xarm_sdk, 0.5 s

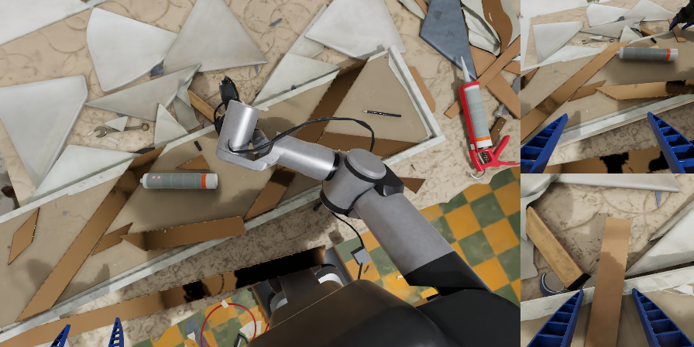R 572 -96 77, 46 -13 -88, -28 -96 0, 63. L 243 416 275, 76 -30 -58, -38 -93 -1, 102. Camera 313 -40 795, 9 -5 -100, -49 -87 0
right.set_servo_cartesian([572.5, -96.3, 77.5, 179.9, -28.6, -16.1])
right.set_gripper_position(525)
left.set_servo_cartesian([242.9, 416.3, 274.8, -178.7, -54.5, -23.4])
left.set_gripper_position(850)

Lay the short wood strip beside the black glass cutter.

right.set_servo_cartesian([573.6, -96.1, 77.4, 179.8, -28.5, -16.0])
right.set_gripper_position(521)
